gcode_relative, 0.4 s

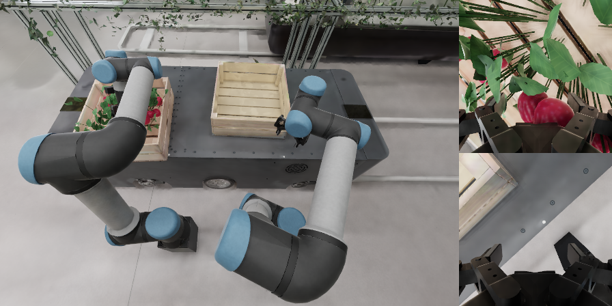R 331 -254 142, 0 1 -100, -69 -72 0, 85. L 440 458 107, -45 4 -89, 71 -59 -39, 80. Camera -151 9 832, 51 -2 -86, 0 -100 2

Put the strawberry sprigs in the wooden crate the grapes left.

T2 G91 G1 X5.5 Y-0.5 Z10.3 A-0.2 B0.4 C0.0 S84.6
